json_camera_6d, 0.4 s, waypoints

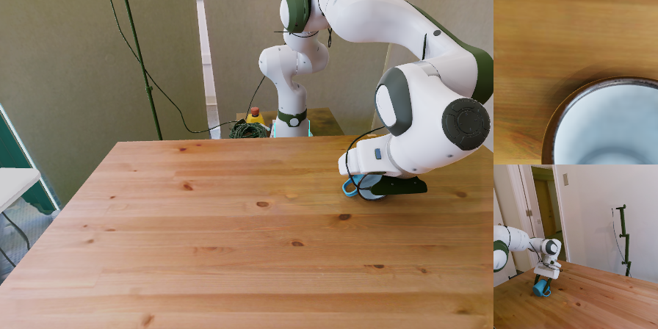R 301 23 723, 0 23 97, -100 5 -1, 84. Camera 480, -5 -83 -56
{"arm": {"position": [0.301, 0.023, 0.723], "rotation": [0.053, 0.971, -0.234, -0.999, 0.053, -0.009], "gripper": 0.084}}

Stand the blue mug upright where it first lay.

{"arm": {"position": [0.301, 0.022, 0.722], "rotation": [0.058, 0.969, -0.241, -0.998, 0.058, -0.007], "gripper": 0.084}}
